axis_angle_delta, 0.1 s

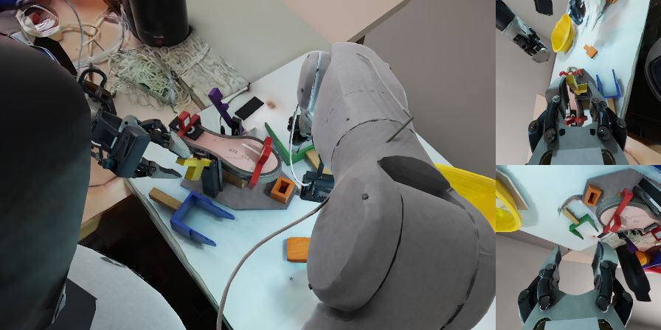R 519 -56 240, 26 17 -95, -38 92 6, 58. L 361 105 250, 29 -86 -43, -77 6 -64, 34. Camera 16 -229 986, 46 28 -84, 52 -85 0

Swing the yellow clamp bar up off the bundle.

right position: -1.2 3.4 0.5; rotation: -0.33 -0.11 0.94 18.1; gripper: 5.8
left position: -0.7 0.4 0.0; rotation: 0.12 -0.82 -0.55 3.8
